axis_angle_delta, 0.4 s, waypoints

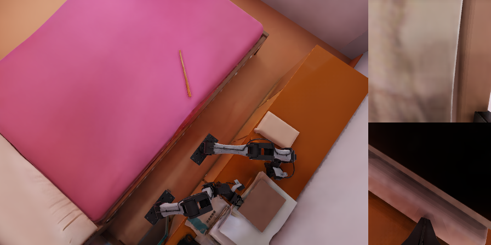R -437 -344 348, -29 81 -51, 86 46 24, 0. L -376 -103 421, -99 -4 -10, -10 0 100, 54. Camera 56 -87 1728, 12 -15 -98, -79 -62 0

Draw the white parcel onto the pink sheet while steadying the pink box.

right position: 0.0 -0.1 -0.2; rotation: -0.89 0.17 -0.42 1.0
left position: 1.7 0.3 2.9; rotation: 0.31 0.92 -0.24 1.8; gripper: 1.4
